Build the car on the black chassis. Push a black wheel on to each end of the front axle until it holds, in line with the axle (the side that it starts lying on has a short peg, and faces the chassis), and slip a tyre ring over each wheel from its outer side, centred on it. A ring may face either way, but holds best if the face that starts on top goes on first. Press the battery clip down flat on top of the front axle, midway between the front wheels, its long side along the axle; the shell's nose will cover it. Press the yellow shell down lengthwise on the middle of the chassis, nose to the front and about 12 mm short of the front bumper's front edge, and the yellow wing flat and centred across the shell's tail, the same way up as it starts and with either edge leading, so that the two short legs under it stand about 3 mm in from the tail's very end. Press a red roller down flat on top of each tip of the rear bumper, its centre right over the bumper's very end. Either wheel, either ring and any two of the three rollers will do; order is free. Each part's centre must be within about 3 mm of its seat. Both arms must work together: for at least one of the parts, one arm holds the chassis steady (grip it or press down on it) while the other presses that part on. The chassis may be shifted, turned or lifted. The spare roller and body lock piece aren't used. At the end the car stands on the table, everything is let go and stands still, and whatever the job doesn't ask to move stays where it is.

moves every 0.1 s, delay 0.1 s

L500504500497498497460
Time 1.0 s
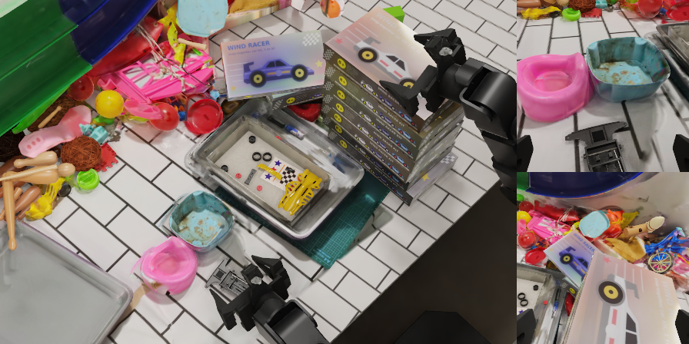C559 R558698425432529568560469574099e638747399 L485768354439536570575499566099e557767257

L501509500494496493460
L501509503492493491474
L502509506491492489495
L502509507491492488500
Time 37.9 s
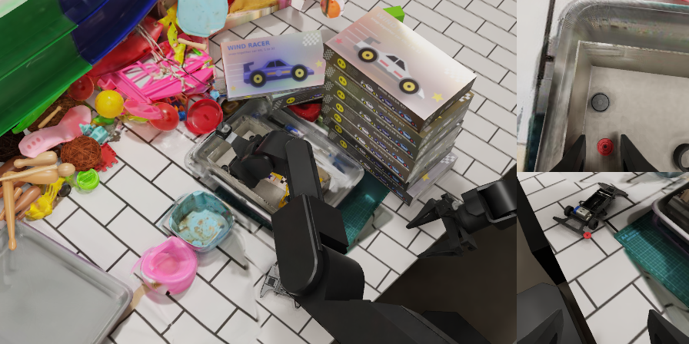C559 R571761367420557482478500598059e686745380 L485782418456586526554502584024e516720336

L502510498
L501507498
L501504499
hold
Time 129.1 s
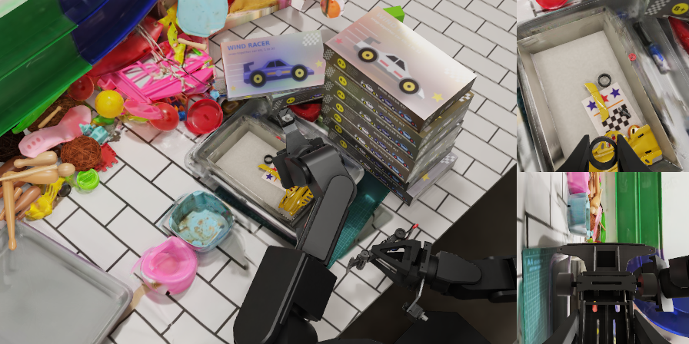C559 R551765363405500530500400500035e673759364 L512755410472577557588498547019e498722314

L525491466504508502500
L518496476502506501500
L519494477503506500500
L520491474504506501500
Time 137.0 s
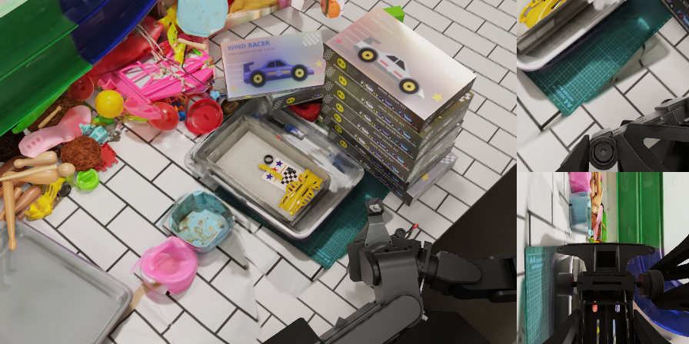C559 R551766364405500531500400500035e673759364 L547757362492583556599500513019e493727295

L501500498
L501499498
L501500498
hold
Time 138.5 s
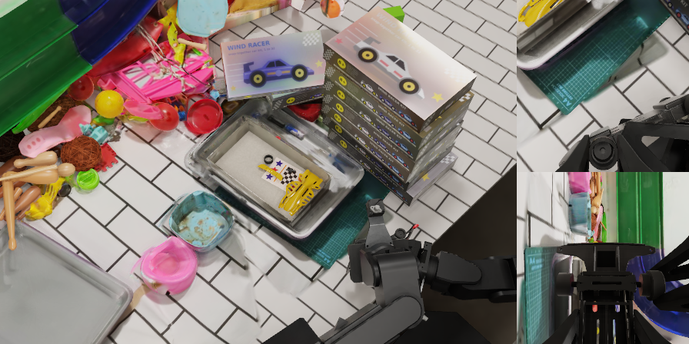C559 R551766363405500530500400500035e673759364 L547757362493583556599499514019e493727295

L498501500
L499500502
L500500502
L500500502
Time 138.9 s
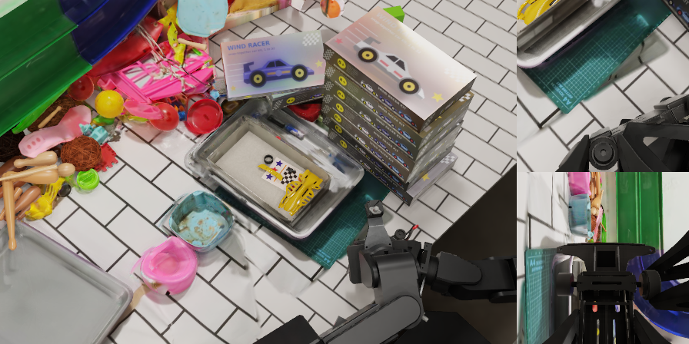C559 R551766363405500530500400500035e673759364 L547758361493583555599500513019e492724296

L500499503e499495506
L500500502e499495506
L500498502
L500498503
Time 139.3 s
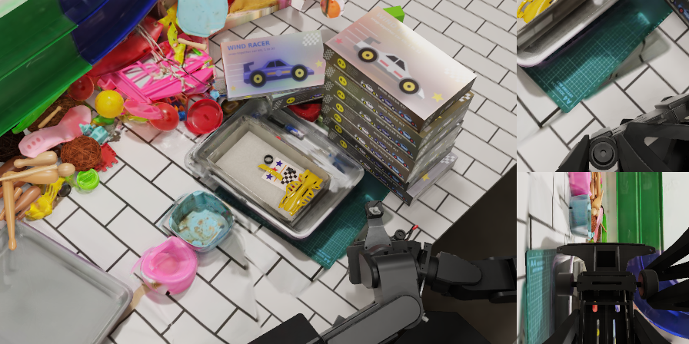C559 R551766363404500530500400500035e673759364 L547758361493583555599500513019e491724297

L500498503
L499498503
L500498503
L499499502
L500499502
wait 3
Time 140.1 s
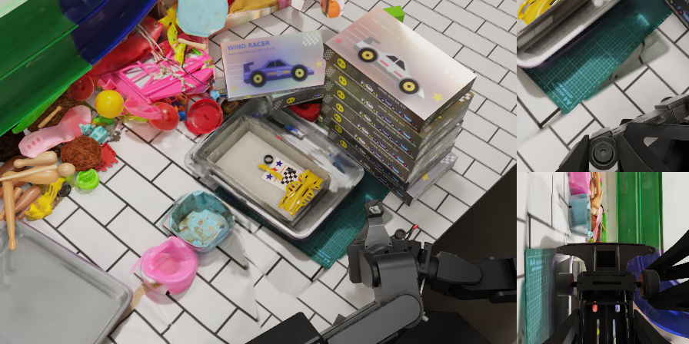C559 R551766363405500530500400500035e673759364 L547758361493583555599500513019e491723297

hold
L500500500501500500515
L500500500501500500515
L500501499500500500511
hold
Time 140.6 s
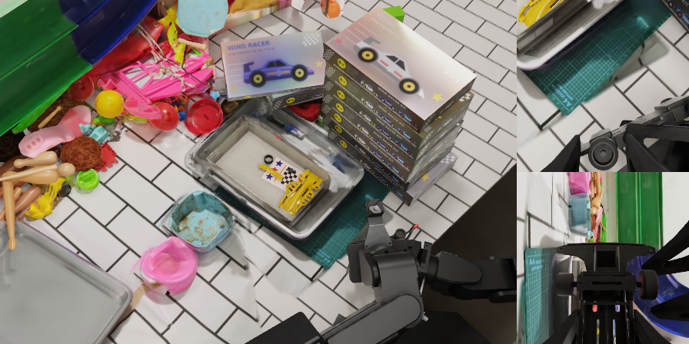C559 R551765363405500530500400500035e673759364 L547757362493583556599500513032e491723297

hold
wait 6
L500496500
L500491500
L500481501
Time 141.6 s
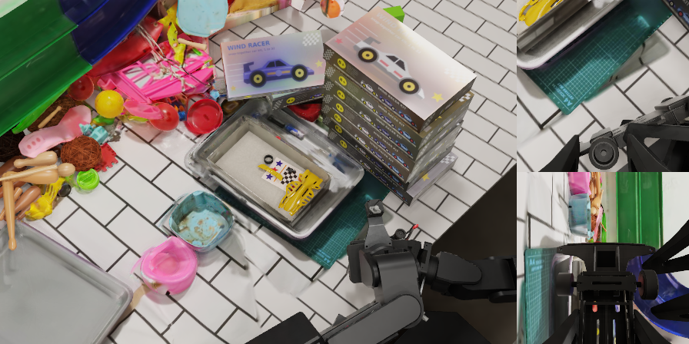C559 R551766363405500530500400500035e673759364 L547757361492583555599500513033e491722298

L499471503
L494466516503501501500e491468520
L490467525e490467517
L482480534503500501500
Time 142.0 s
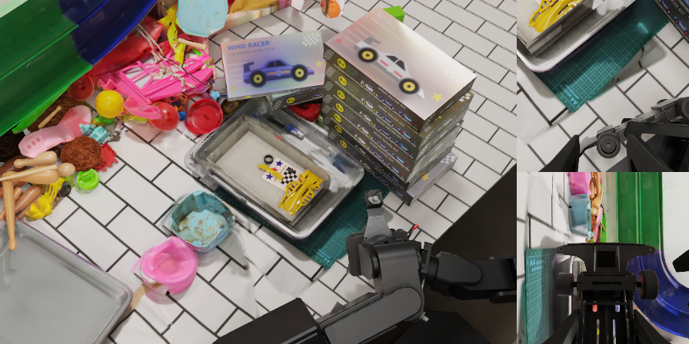C559 R551766363405500530500400500035e673759364 L545749363493584554599500513033e489716301

L478494537503497500500
L474508534500495500500
L484508520499497499500
L485509520499497499500e500499501
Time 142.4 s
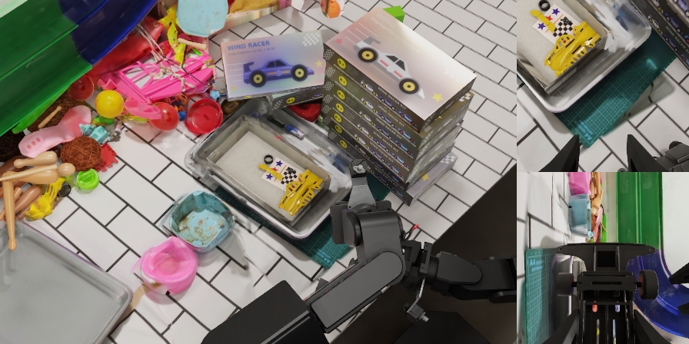C559 R551766363405500530500400500035e673759364 L538746375491582557599502513033e487712302

L485511525e501500503
L476510533500497501500
L483505523500496499500
L485506522500497499500
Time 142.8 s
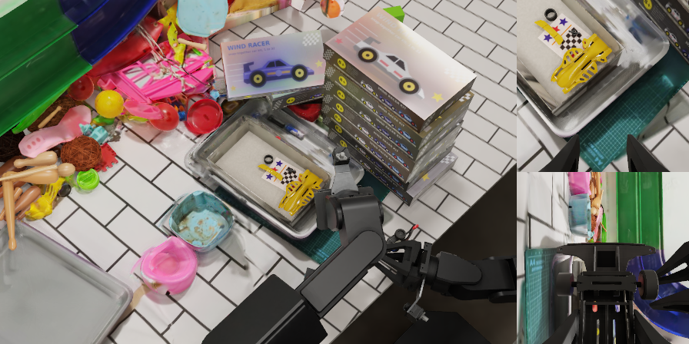C559 R551766363405500530500400500035e673759364 L532750384491583556599501514033e488712303

L485506527
L477509534500496500500
L483506523500496500500
L484505523
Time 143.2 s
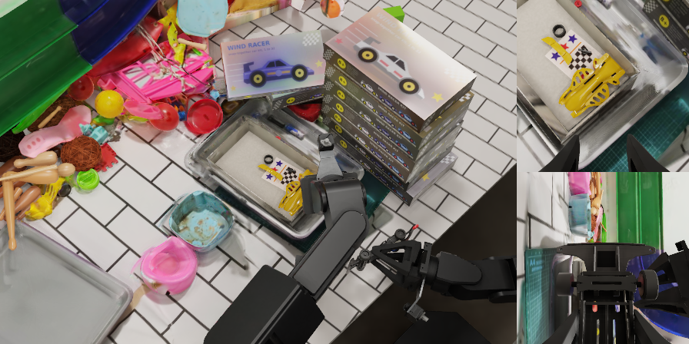C559 R551766363405500530500400500035e673759364 L526754393490582556599502516033e489713305

L483505528
L476506535501496499500e508504514
L481502524501496499500e506503510
L483503523501497499500
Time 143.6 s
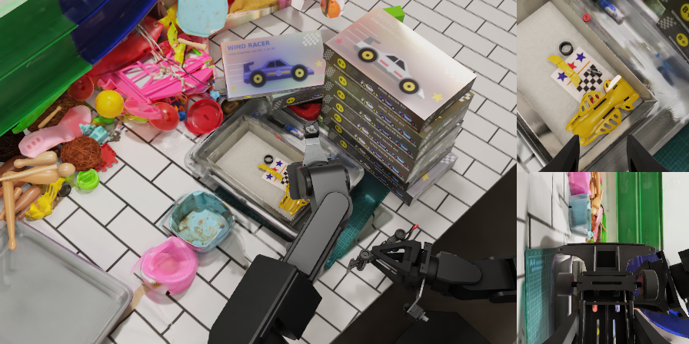C559 R551766363405500530500400500035e673759364 L520757402490582556599501517033e491714309

L482507526
L477509533499497499500
L481501524500496500500
L480499525501496500500
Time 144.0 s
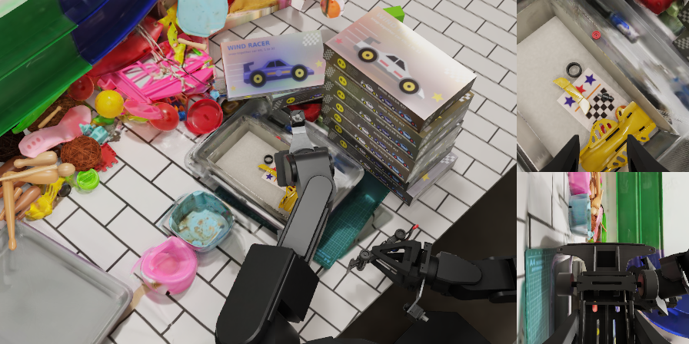C559 R551766363405500530500400500035e673759364 L515761411490583555598501517033e493714313

L481502529
L477505535501497499500
L482500523501496500500e510498516
L481503519500496500500
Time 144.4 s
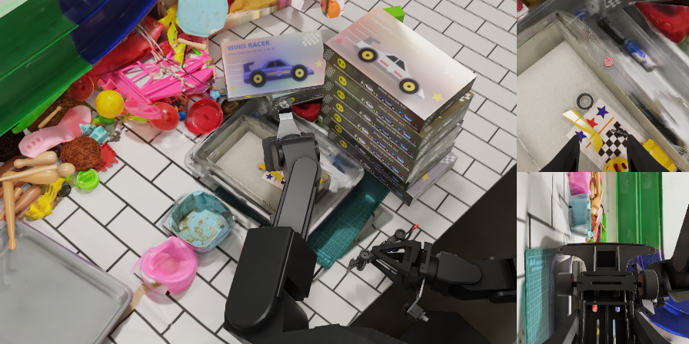C559 R551766363405500530500400500035e673759364 L508764422488582556598501519033e497713321

L484507521
L485510522499497499500
L487502516500497499500
L490502511
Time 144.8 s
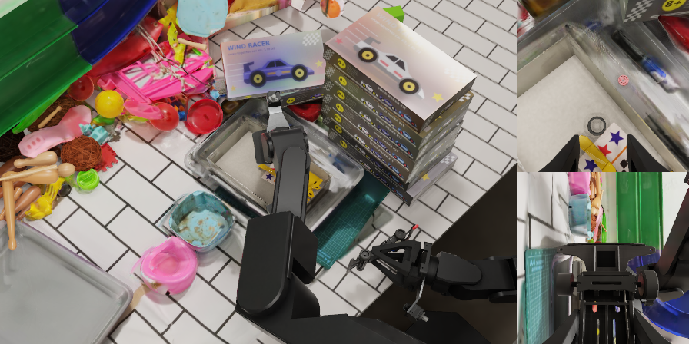C559 R551766363405500530500400500035e673759364 L505768427488582555598501519033e501712325

L493505508
L496507507
L499506507
L500506505
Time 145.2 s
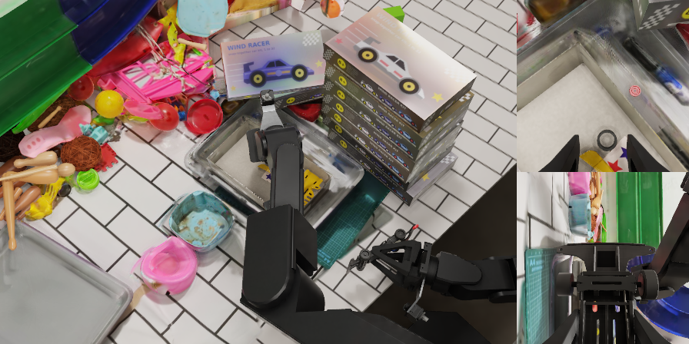C559 R551766363405500530500400500035e673759364 L502770430487582556598502520033e502712328

L500504504
L502505503
L502506502
L503507502
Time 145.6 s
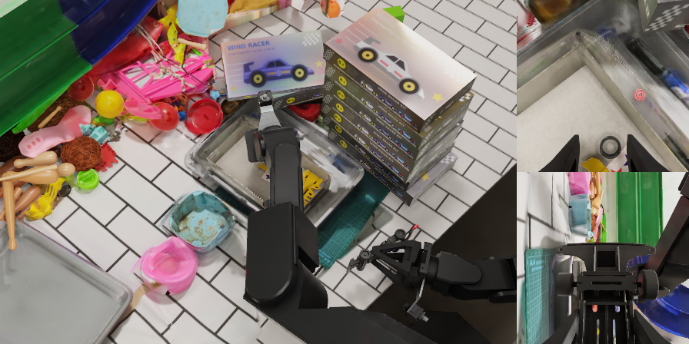C559 R551766363405500530500400500035e673759364 L501772431487582556598502521033e504712329

L503505501
L504503501
L505503501
L505503501
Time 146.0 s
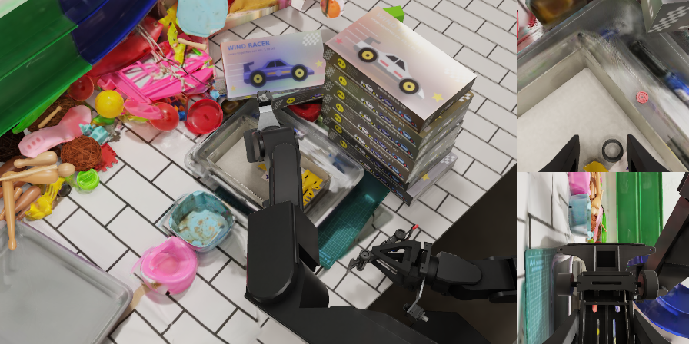C559 R551766363405500530500400500035e673759364 L500772431486581556598502521033e504712329

L505503501
L505502501
L504502500
L503503499
L501502499
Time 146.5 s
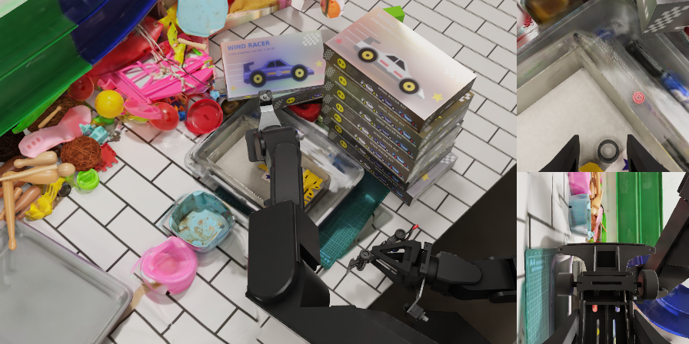C559 R551766363405500530500400500035e673759364 L501773431487582556598501521033e504712330

hold
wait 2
L502500499
L503500497
L504507495
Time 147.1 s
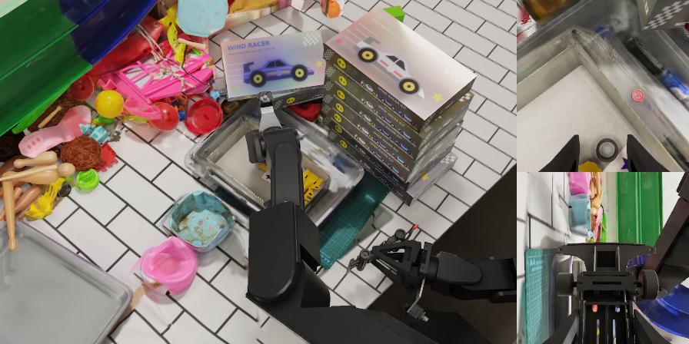C559 R551766363405500530500400500035e673759364 L501773431487582556598501521033e505713330

L505512495
L502516496
L499516497
L496514497
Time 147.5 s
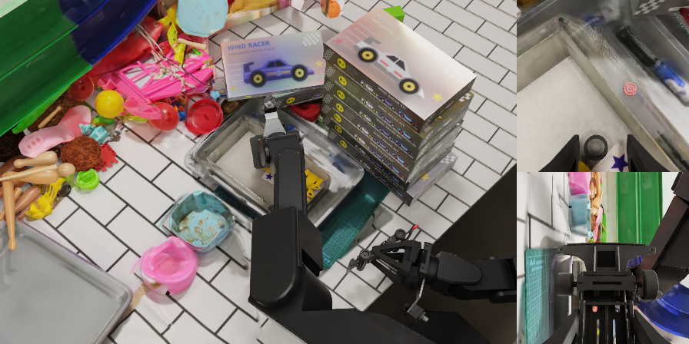C559 R551766363405500530500400500035e673759364 L504777430489581557598499521033e505715329

L498509498
L500508499
L499508500
L500510499
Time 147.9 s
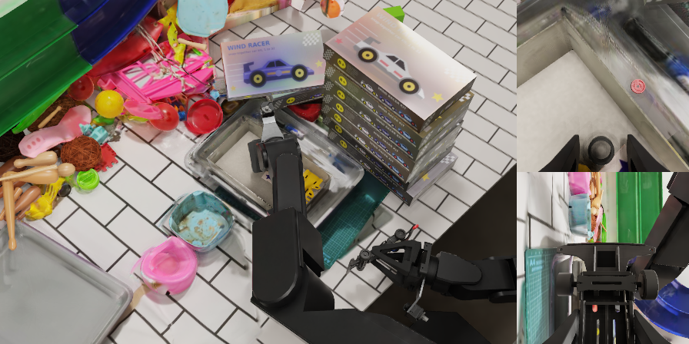C559 R551766363405500530500400500035e673759364 L503780430488581557598499522033e506716329

L500511498
L499511498
L499508499
L499505499
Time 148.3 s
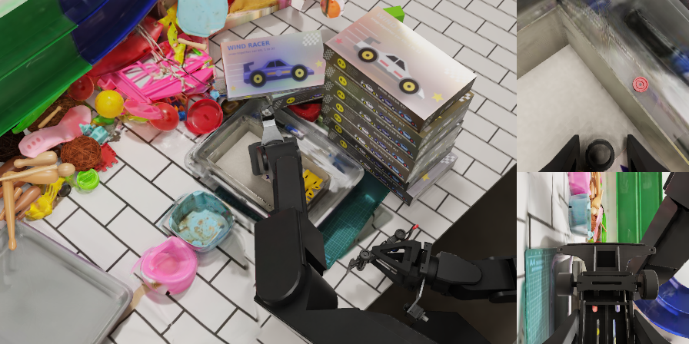C559 R551766363405500530500400500035e673759364 L503783430489582557598499522033e507717330

L499502499
L500502499
L500502499
hold
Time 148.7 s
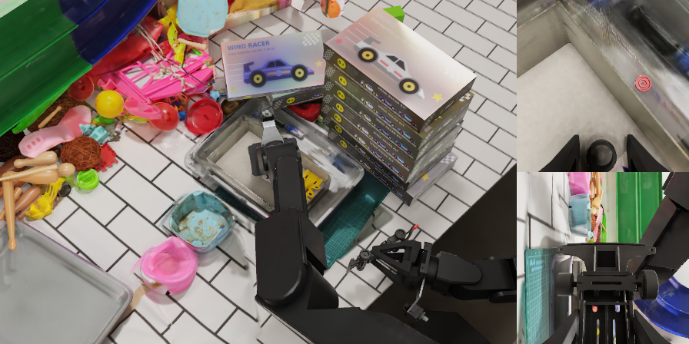C559 R551766363405500530500400500035e673759364 L503783430488582556598500522033e508717330

hold
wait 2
L500500500500500500495
L500500500500499500495
L500500500500499500492
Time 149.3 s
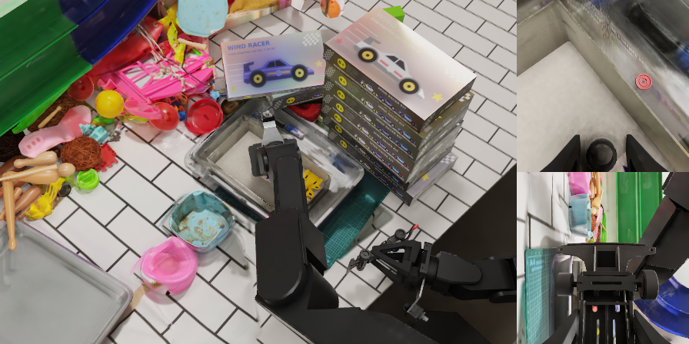C559 R551766363405500530500400500035e673759364 L503784430488582556598500521030e508717330

L501500500500500500492
L501499500500500500492
L500499500500500500492
L499499500500500500492
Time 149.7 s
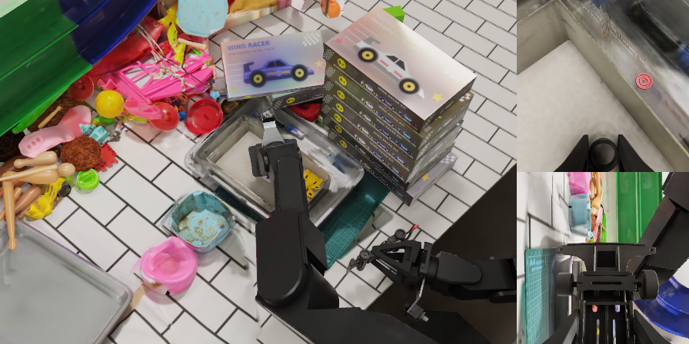C559 R551766363405500530500400500035e673759364 L503784430487582556598500522020e508717330

L499499500500500500492
L499499500500500500495
L499499500500500500506
hold
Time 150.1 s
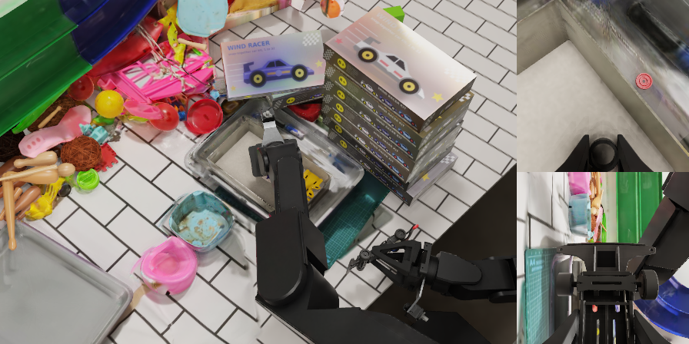C559 R551766363405500530500400500035e673759364 L503784430487582556598500522020e508717330

hold
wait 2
R499500500478500507490 L499498501
R500500500457499514490 L498496502
R501503500452501515490 L497494502
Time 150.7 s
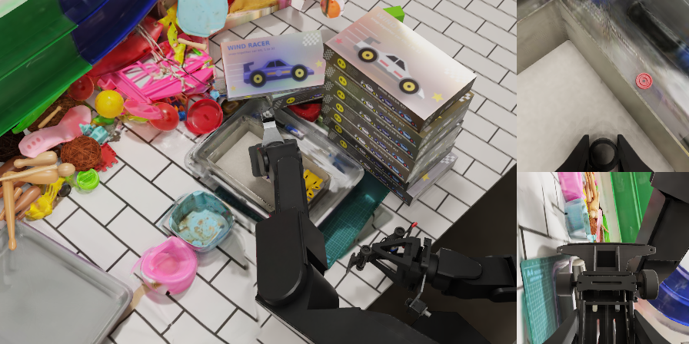C559 R551764364404499529508403523035e673760362 L503784430487582556598500522020e508717330

R501507496450501514490 L497494502
R501505496451501514490 L497491503
R500502498451501515490e500503482 L496487504
R501501498451501515490e501502484 L496481504
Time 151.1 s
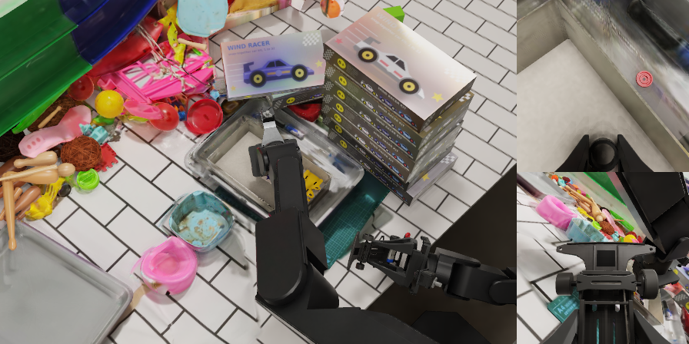C559 R551766364404500530525448582035e673761354 L503784429488583555598500521020e508717330

R501497497452500516490 L497474505
R501495496451501517490 L498463505503500501500
R501495497451501517490 L495456501504500501500
R500495497457501515490 L500453496505501501500
